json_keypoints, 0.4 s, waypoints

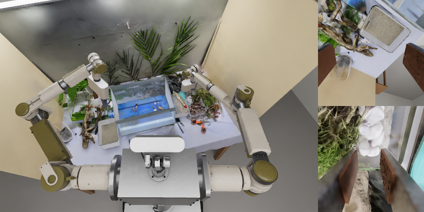R 677 -210 70, 5 1 -100, -26 97 0, 25. L 452 354 327, -17 15 -98, -70 -72 1, 80. Camera -148 -18 1255, 52 3 -85, 1 -100 -2
{"right": {"points": [671.3, -212.1, 189.5, 683.4, -232.4, 69.7, 671.5, -188.6, 69.7]}, "left": {"points": [471.9, 336.0, 444.2, 417.4, 317.9, 327.7, 486.7, 389.4, 326.7]}}

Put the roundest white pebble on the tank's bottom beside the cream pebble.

{"right": {"points": [674.2, -220.1, 174.4, 685.3, -240.1, 54.5, 673.7, -197.1, 54.5]}, "left": {"points": [472.4, 333.1, 443.8, 417.4, 315.0, 327.5, 486.7, 386.6, 326.2]}}
